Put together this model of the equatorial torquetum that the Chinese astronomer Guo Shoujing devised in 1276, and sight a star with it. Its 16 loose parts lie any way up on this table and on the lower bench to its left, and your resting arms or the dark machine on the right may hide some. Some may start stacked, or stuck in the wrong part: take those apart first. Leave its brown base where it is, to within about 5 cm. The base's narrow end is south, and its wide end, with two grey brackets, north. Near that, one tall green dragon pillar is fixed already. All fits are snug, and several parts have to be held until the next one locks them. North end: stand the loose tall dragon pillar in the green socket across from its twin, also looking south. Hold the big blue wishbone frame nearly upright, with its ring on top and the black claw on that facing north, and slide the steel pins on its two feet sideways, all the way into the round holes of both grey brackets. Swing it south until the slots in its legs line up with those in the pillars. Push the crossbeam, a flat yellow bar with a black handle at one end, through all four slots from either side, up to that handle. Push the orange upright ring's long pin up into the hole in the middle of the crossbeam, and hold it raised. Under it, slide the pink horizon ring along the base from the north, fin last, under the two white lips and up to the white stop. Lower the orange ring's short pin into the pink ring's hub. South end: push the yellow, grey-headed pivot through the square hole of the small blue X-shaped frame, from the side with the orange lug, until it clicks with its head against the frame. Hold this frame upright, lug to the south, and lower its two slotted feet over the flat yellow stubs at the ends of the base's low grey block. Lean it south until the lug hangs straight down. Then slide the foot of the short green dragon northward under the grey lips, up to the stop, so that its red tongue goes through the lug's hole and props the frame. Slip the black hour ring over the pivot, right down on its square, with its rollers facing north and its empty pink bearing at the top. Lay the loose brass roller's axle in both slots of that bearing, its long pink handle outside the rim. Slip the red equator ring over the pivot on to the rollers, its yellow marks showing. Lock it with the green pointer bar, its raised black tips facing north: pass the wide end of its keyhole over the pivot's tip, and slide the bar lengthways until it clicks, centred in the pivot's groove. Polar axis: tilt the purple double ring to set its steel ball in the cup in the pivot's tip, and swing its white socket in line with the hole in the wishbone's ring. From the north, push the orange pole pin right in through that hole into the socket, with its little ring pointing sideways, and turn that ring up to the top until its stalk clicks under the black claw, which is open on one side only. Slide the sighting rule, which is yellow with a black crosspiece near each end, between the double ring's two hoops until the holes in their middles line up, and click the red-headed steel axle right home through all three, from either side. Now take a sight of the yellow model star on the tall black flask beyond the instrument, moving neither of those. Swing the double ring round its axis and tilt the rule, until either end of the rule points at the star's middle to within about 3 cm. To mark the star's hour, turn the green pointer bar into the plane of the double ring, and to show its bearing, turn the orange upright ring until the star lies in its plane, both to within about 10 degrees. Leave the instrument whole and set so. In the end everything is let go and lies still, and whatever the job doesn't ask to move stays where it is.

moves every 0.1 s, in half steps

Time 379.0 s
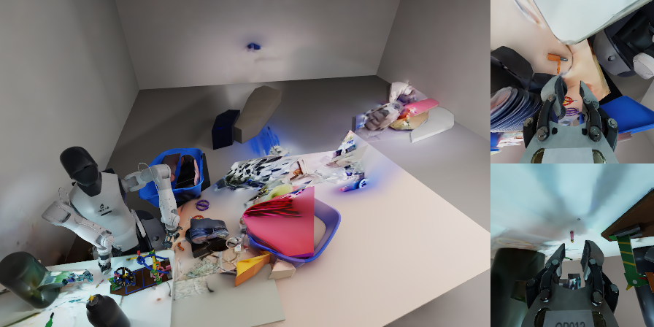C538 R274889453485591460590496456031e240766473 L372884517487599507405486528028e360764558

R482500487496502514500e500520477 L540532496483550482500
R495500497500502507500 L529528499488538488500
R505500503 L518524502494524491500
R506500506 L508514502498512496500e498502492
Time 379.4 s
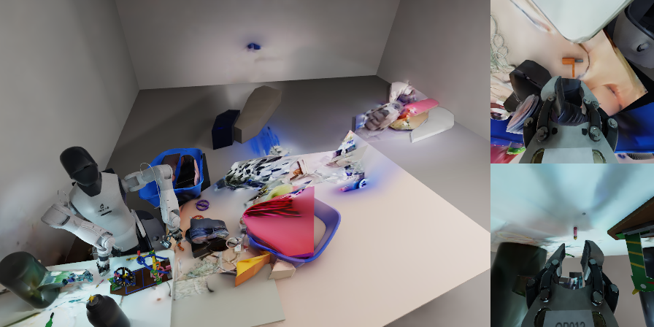C538 R272889450479588459589501455031e240768470 L380890516499600499416500555028e362766560

R504502505e496506491 L498506503e496498491
R504502505e496506491 L500502504
R504502505
R505500503
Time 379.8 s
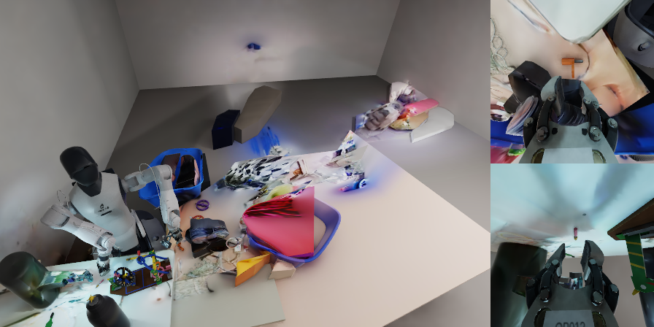C538 R272889450478588459589501455031e239769469 L380890516499600499417499555028e362766559

R505500503
R505500503
R505500503
R505500503
R504500505
R502500504
hold
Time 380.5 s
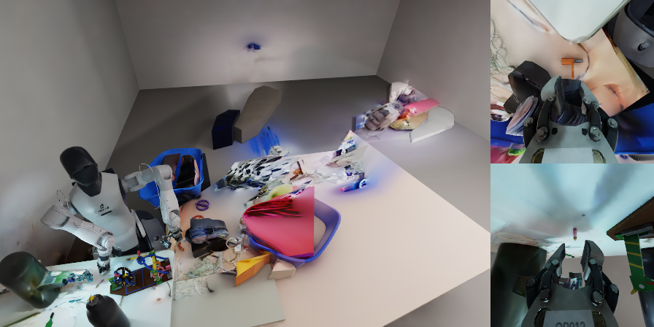C538 R272889451479589459589501455031e239769469 L380890516499600499417499556028e362766559

hold
R498508496500498500500 L499518502
R496518491 L501536503
R493524489503498499500 L500544504
R493524489e491518476 L499540502503500499500
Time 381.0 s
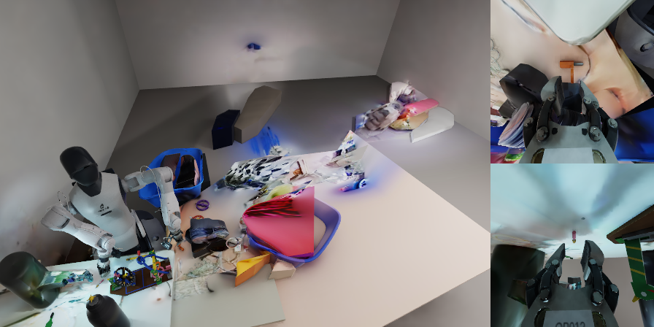C538 R272892449480589459590500457031e240771467 L380897517499600500417499555028e363770557

R491522488503498499500e491520476 L498538499
R492522490 L499536497
R492522490 L500524500
R495522490 L500514500
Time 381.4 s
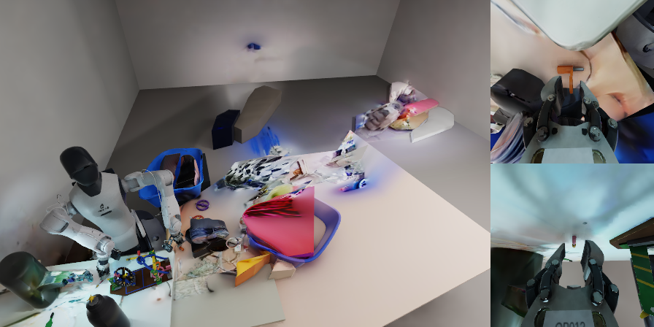C538 R270896447481589459591501458031e239774464 L380902517499600501417499555028e364774554

R495522490 L499504497498500499471
R495522490 L499502497498500499471
R495516492 L499500497500500500483
R496510495 L499500497500500500495
